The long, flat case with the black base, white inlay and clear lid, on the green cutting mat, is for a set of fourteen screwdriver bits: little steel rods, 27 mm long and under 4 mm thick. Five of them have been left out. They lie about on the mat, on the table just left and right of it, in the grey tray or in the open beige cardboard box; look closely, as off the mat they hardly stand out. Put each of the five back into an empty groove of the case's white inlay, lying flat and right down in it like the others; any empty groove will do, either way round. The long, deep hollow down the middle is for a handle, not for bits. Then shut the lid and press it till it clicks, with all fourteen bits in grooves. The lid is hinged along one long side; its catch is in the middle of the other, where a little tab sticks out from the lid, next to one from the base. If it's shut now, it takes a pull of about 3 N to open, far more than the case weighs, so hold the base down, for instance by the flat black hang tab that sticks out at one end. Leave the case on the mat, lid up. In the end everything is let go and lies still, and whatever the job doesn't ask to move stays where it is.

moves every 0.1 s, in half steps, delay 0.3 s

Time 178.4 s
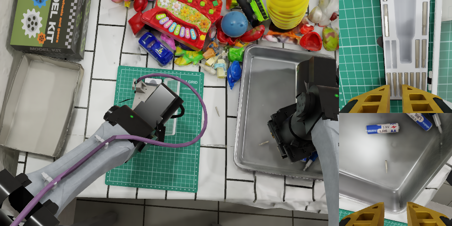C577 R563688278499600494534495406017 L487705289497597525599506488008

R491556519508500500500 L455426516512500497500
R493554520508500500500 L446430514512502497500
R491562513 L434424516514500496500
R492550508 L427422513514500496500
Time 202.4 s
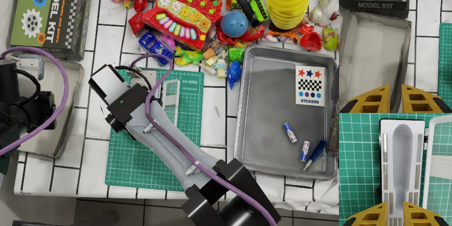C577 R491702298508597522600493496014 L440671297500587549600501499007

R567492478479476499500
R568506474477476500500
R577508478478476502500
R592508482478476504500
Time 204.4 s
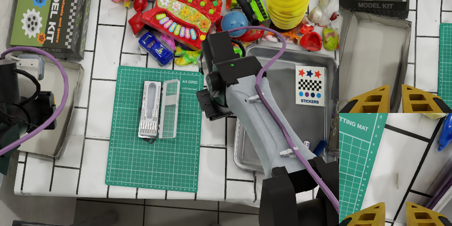C577 R532701299503600501596496529017 L440671297500587549600501499007

R507526494493500504500
R507526494491502505500
R507526494491502505500
R505522495493502504500
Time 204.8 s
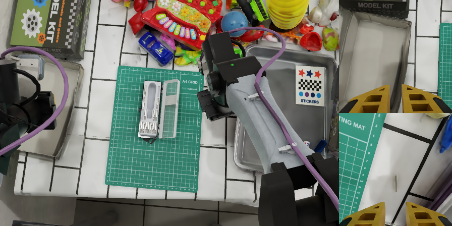C577 R533702299503600501595496530017 L440671297500587549600501499007

R501512496
R498504499
hold
hold
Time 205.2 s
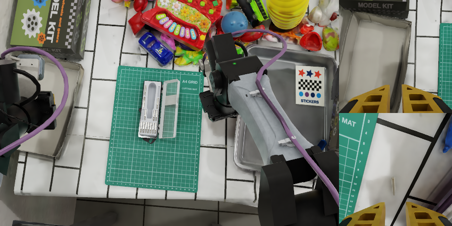C577 R534706298502600497596499529017 L440671297500587549600501499007

hold
hold
R498506507502498499500
R495512512504496501500
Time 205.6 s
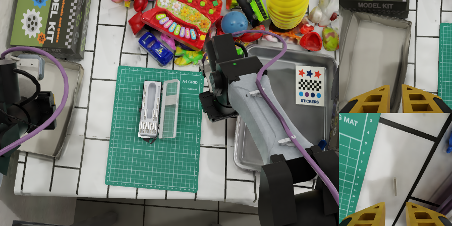C577 R533706298501600497596500530017 L440671297500587549600501499007

R493514514506494500500
R491514515507494502500
R495508512506496500500
R494512508
R495514503
R496516501
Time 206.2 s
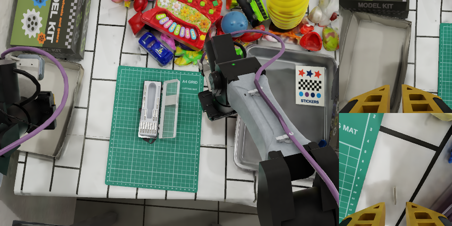C577 R533708300500600500595500531017 L440671297500587549600501499007

R498512501
R498506501
R496502501
hold
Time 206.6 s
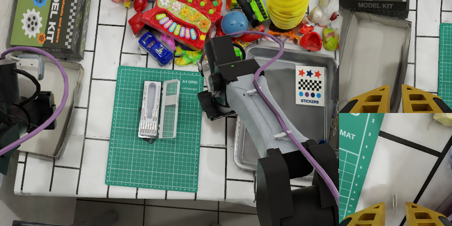C577 R533710300500600501595499531017 L440671297500587549600501499007

hold
R498506499498498499500
R499510496
R501514496496498499500
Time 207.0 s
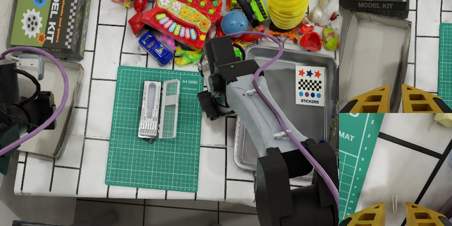C577 R533710301500600501595499532017 L440671297500587549600501499007

R501512496
R501512496496500499500
R500500500500500500500
hold
R500498500
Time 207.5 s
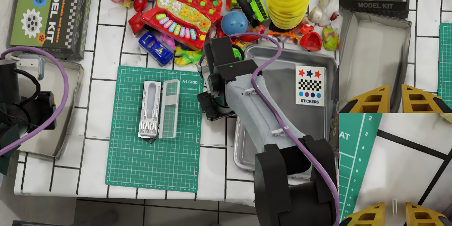C577 R533712300501600499595500532017 L440671297500587549600501499007

R499496498
R499494498
R499496498
R499496498500500500483
R499496498500500500484
R499496498
R499496498
R499496498
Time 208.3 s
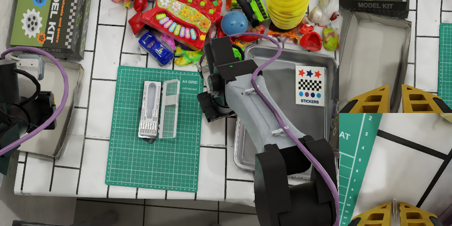C577 R533712300501600499595500532002 L440671297500587549600501499007

R499496498
R499496498
R499496498
R499496498
R499496498
hold
R502496499
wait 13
